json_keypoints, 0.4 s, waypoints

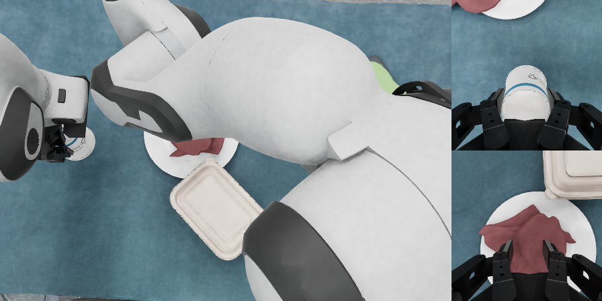R 434 40 71, -25 -24 -94, -68 73 -1, 40. L 377 269 132, 0 0 -100, -100 -2 0, 56. Camera 152 -24 889, 25 0 -97, 2 -100 0
{"right": {"points": [464.4, 69.2, 183.8, 454.7, 18.4, 71.5, 414.0, 62.3, 71.1]}, "left": {"points": [377.4, 268.8, 251.5, 339.3, 268.3, 131.5, 415.7, 269.6, 131.5]}}

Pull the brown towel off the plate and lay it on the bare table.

{"right": {"points": [464.1, 70.8, 172.5, 455.0, 20.8, 59.7, 413.8, 64.5, 59.7]}, "left": {"points": [376.7, 269.6, 251.4, 339.7, 268.3, 131.1, 415.6, 269.4, 131.7]}}
